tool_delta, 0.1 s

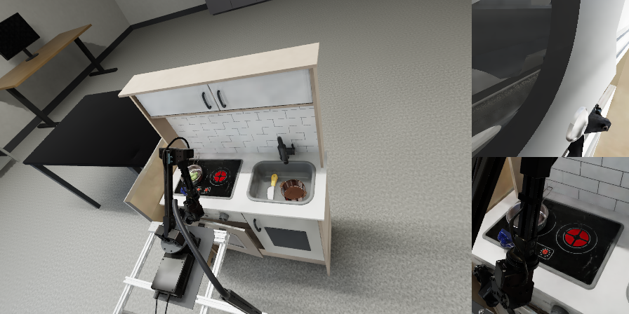R -499 824 494, -70 60 38, -59 -79 15, 55. Camera 766, -24 72 66, 95 32 0

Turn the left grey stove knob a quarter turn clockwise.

R499508474510501499501
